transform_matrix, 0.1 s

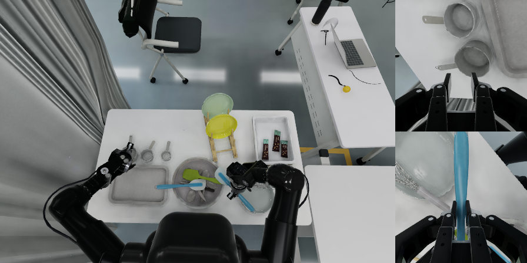R 275 -190 118, -13 -10 -99, -71 70 2, 16. L 443 358 166, 45 14 -88, -85 37 -37, 30. Camera 75 -9 1268, 41 2 -91, 4 -100 -1
right matrix: -0.690 -0.712 -0.130 0.275 -0.706 0.702 -0.099 -0.190 0.161 0.023 -0.987 0.118; gripper: 0.016
left matrix: -0.274 -0.850 0.450 0.443 -0.918 0.370 0.140 0.358 -0.285 -0.375 -0.882 0.166; gripper: 0.030

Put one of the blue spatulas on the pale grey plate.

right matrix: -0.490 -0.860 -0.145 0.258 -0.841 0.510 -0.182 -0.232 0.230 0.033 -0.973 0.110; gripper: 0.000
left matrix: -0.273 -0.850 0.450 0.442 -0.919 0.369 0.141 0.358 -0.286 -0.375 -0.882 0.166
